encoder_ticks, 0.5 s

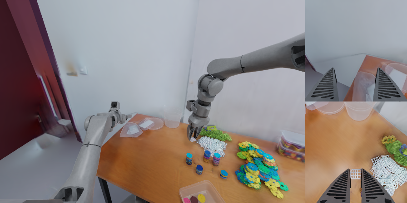R joints 28 -37 -131 -82 139 -55 -25, 309 -208 95, 15 4 -99, 32 -95 1, 31. L joints 68 0 0 -101 0 55 1, 508 233 117, 88 1 -47, 1 -100 -1, 119. Base. Camera -241 25 584, 90 -1 -43, -1 -100 0
2365,1623,560,1112,3632,1419,1762,31,2820,2051,2050,899,2044,2677,2057,119,0,0,2048

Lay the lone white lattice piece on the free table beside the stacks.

2335,1689,602,1118,3727,1449,1665,27,2820,2051,2050,899,2044,2677,2057,119,0,0,2048
